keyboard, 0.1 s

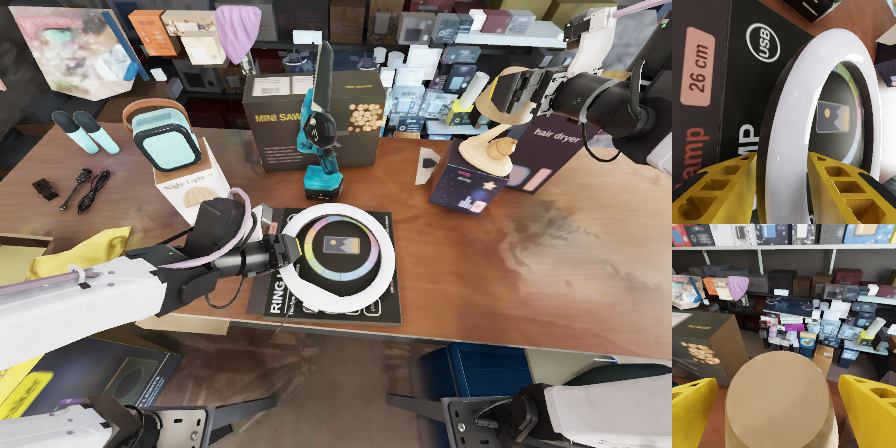R 335 229 459, -29 24 93, 95 0 30, 93. L -99 485 242, 52 72 47, 81 -59 2, 36. Camera 548, 1 84 54, 100 -1 0

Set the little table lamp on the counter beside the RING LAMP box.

L> x36
